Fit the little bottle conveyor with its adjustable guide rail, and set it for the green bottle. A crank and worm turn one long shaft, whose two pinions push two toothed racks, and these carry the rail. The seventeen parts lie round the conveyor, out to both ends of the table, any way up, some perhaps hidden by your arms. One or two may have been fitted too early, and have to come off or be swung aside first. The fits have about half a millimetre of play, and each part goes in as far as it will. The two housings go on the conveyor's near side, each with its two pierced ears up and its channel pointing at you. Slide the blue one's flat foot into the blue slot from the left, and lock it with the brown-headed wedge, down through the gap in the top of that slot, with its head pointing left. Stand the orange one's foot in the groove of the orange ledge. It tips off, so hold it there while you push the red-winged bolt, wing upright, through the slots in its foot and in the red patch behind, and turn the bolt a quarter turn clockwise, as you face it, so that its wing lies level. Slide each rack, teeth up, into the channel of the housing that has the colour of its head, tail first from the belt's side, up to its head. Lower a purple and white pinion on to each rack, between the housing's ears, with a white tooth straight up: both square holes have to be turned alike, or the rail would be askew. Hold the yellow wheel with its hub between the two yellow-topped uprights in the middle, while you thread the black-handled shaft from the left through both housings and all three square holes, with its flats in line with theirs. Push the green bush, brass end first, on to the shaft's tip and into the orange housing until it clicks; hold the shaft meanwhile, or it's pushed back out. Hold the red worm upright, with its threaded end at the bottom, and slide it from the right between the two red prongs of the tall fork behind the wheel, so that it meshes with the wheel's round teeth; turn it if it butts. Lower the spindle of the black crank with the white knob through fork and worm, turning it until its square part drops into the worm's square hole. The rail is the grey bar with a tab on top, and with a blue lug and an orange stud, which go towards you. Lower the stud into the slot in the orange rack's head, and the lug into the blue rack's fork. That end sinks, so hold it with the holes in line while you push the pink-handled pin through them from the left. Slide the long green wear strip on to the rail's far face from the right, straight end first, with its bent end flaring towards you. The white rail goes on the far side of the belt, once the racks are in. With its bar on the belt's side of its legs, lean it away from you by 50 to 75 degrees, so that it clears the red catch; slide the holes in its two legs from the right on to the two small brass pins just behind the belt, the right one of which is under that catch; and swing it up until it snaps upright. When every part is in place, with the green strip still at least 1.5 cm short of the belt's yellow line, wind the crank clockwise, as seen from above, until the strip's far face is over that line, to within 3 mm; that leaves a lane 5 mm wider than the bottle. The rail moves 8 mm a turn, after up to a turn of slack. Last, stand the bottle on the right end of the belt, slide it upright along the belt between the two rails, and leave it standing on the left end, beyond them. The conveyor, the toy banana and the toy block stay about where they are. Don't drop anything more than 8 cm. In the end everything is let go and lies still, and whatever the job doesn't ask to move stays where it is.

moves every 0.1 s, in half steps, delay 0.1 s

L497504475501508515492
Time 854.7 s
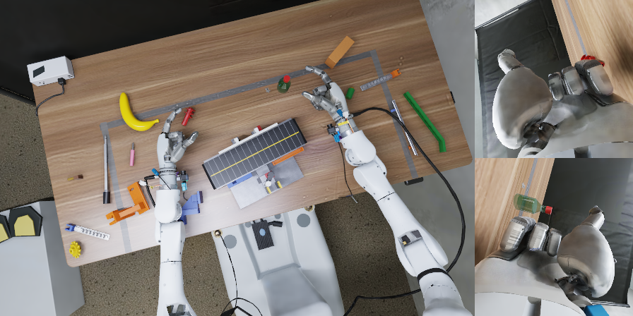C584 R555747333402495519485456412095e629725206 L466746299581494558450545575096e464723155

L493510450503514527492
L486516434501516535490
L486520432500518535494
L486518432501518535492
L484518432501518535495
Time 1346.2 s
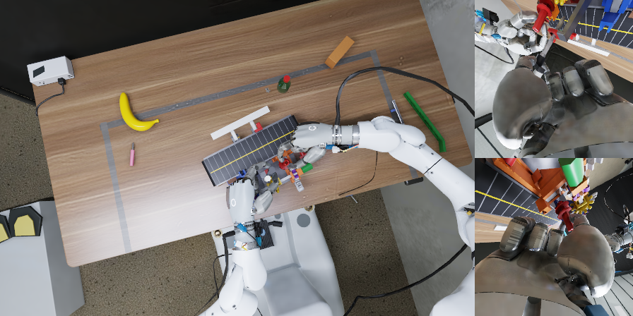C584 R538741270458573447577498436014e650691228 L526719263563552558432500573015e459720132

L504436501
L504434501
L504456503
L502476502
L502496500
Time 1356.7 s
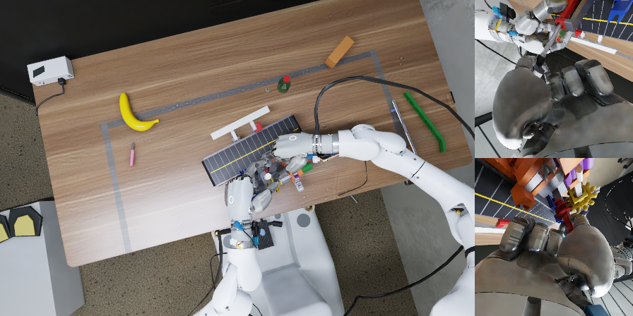C584 R526743262462575446579496438014e647694229 L526715263567551554436503577015e456718133

L500506500
L500506498
L500506498
L500506500
L500506500
L500504500
L500504500
L500504500
L500504500
L500504500
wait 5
R500500500500500500524
R500500500500500500524
R500502500500500500518
R512536502500502492500
R510534500498502491500
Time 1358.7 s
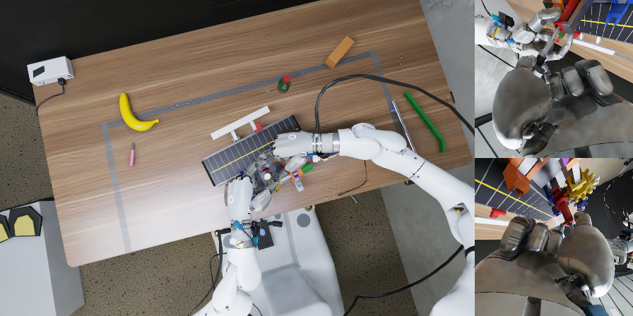C584 R524738263459574447579500439033e647694229 L526716263567551554436504577015e456718133

R510530500497502493500
R511530498499502494500
R517518507499502494500
R523506517497502493500
R535488531499502494500
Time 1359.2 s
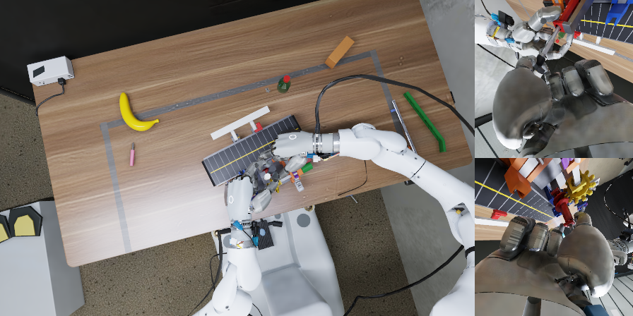C584 R525738263459574447579500439033e647693229 L526716263567551554436504577015e456718133

R541478542500502492500
R530494532500502492500
R517512518501502494500
R512526502499502494500
R512528502497502493500
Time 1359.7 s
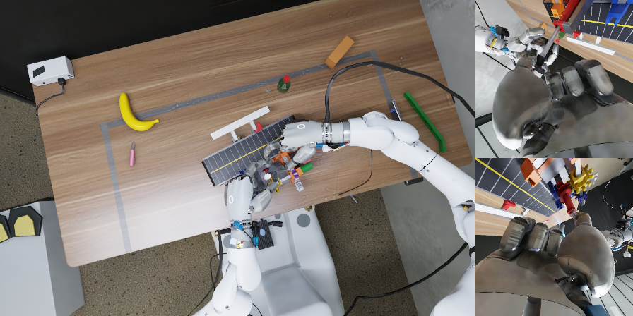C584 R529731268460575447579500439033e648690231 L526716263567551554436504577015e456718133

R512528502497502493500
R510528502497502493500
R510528502497502493500
R510528502497502493500
R510528502497502493500
R510528500499502494500
R510528500499502494500
R508522500
R508518500
R508518500
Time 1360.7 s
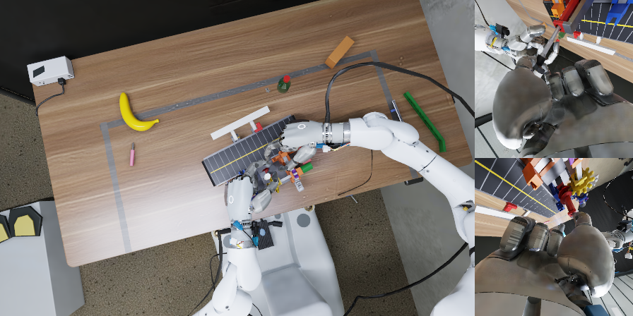C584 R530732269460575447579499438033e648690231 L526716263567551554436504577015e456718133

R506518499
R506518499
R506518499
R506518499
R506518501
R506518501
R506514501
R504512499
R504512499
R504512499
R504512499
R504512501
R504508501
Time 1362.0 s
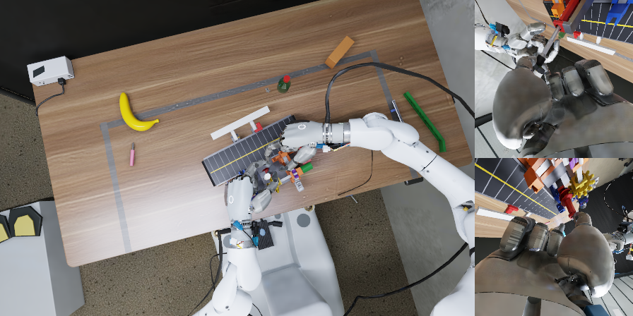C584 R530733269461575447579498438033e648690230 L526716263567551554436504577015e456718133

R502506500
R502504500
R502504500
R502504500
R502504500
R502504500
R502504500
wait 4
L502510500500498500490
L502520500500496502490
L502528500500494502490
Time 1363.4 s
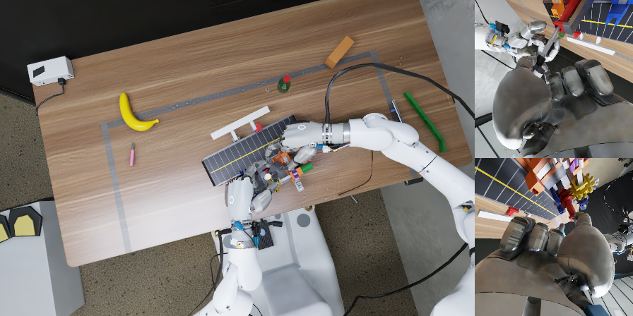C584 R530734269461575447579497438033e648691230 L526718263566551554435503576015e457719133

L500528502500492502490
L500518502
L500516500
L498516502
L500520500
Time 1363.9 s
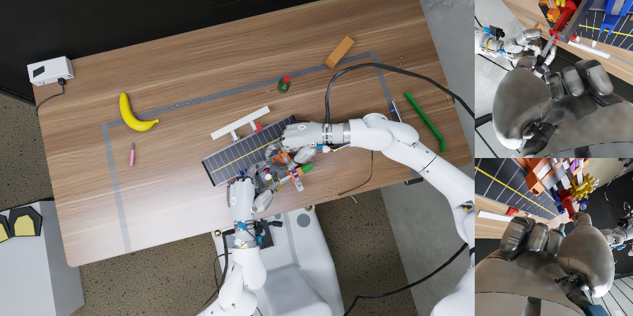C584 R530734269461575447579497438033e648691230 L526721263564552557433503574015e458720132

L498522500
L498520498
L498526498
L498518498
L498510500
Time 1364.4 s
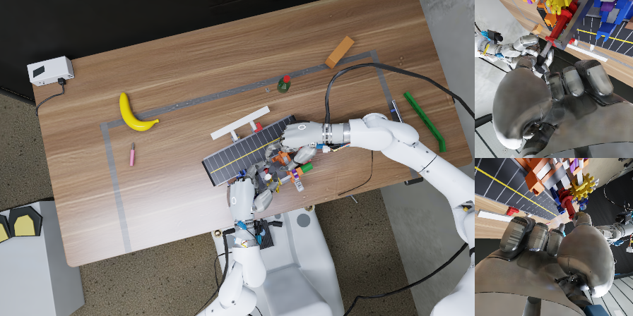C584 R530734269461575447579497438033e648691230 L526725263564552557433503574015e459720131

L498506500
L498506500
L498504498
L498504498
L500504500
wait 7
L498508500
L500514500
L500518498
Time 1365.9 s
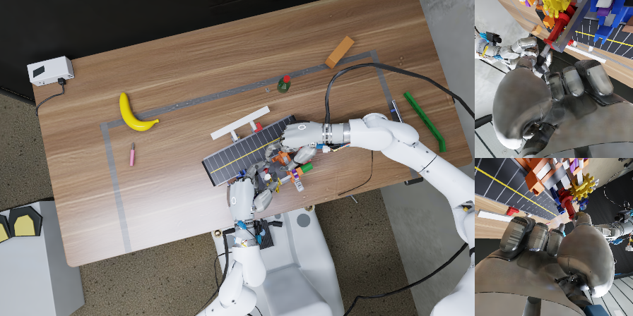C584 R530734269461575447579497438033e648691230 L526726263564552557433503574015e459720131

L498522500
L498526500
L498526500496502499490
L498522500
L498522500
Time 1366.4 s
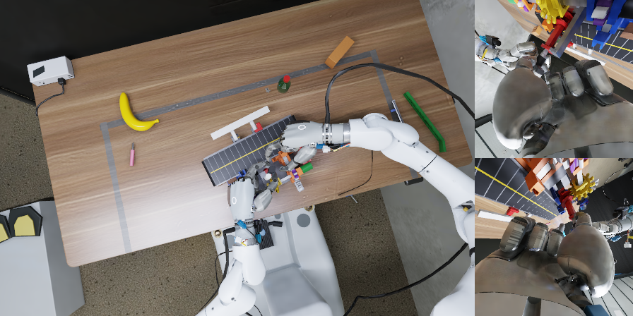C584 R530734269461575447579497438033e648691230 L527729263565551557433503574015e459720131

L498526498
L498526498
L498526498
L498524498
L496524497
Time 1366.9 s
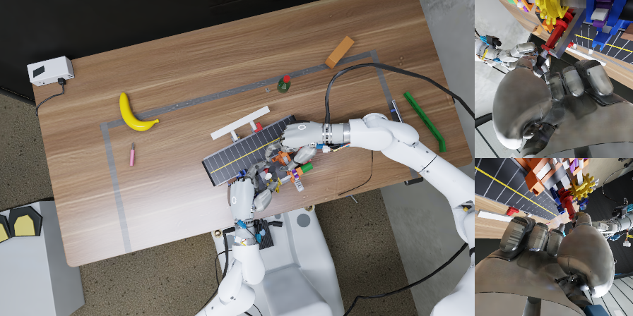C584 R530734269461575447579497438033e648691230 L527729264565550557433502574015e459720131

L496526497
L498524498
L498524498
L498524498
L496526497
L496526497
L498524498
L498524498
L498524498
L496526497
L498518498
L498510500
L498502500
L498494500
L500496500
L500496500
hold
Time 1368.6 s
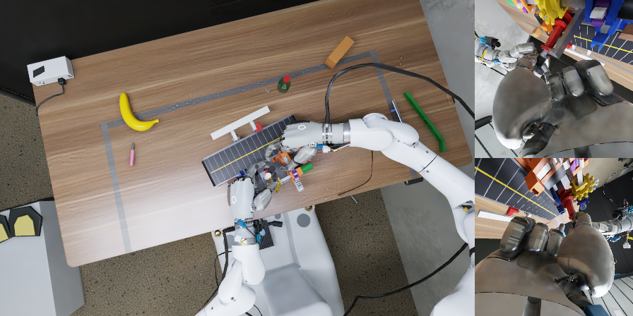C584 R530734269461575447579497438033e648691230 L527729264565552556433504574015e459720131

hold
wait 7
L500500498504500499490
L498500498509500498490
L499506496511500498490
L499506496510500500490
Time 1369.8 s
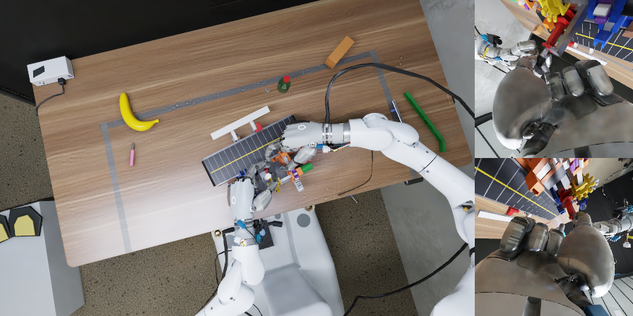C584 R530734269461575447579497438033e648691230 L527728263566549558433502575015e458720130

L499506496
L498506498
L500504498
L500504498
L500504498
L500506498
L500506498
L500504500
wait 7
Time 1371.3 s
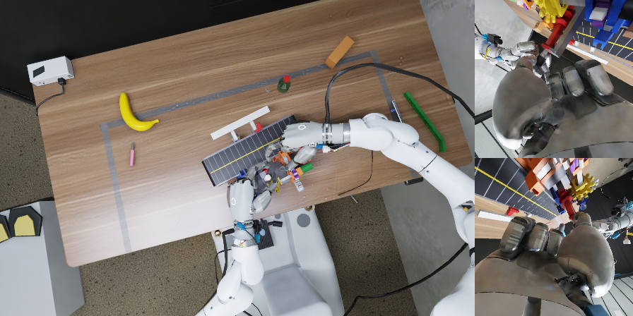C584 R530734269461575447579497438033e648691230 L526728263565547559433499574015e458720129

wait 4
L500500498503500496490
L498500498505500495490
L498508498
L498512498
L498512500
L500512498
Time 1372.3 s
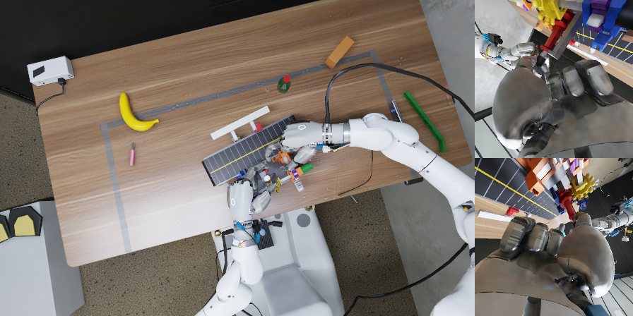C584 R530734269461575447579497438033e648691230 L526730263566544560433499574015e459720129

L500508498
hold
hold
hold
L500506500
L500510500
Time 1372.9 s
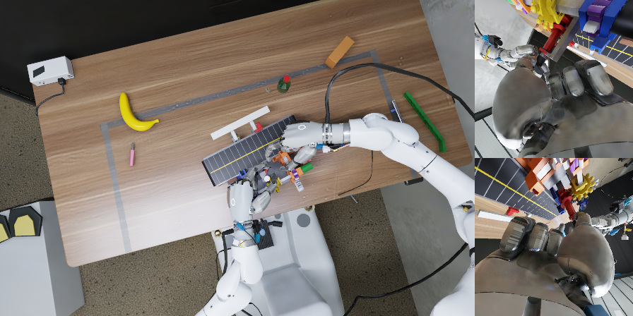C584 R530734269461575447579497438033e648691230 L526731263567544560433499575015e459720128

L500514500
L500514500
L500514500
L500512500
L500512500
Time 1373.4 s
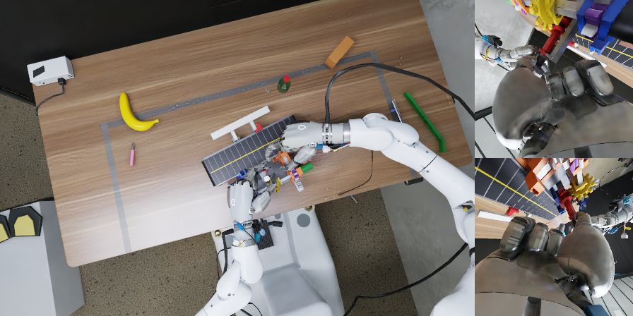C584 R530734269461575447579497438033e648691230 L526731263567543561433498574015e459720128

L500512500
L500512500
L500512500
L500512500
L500512500
L500512500
L500512500
L500512500
L500512500
L500512500
L500510498
L500506498
L502506498
L503506496
L501506496
L501506496
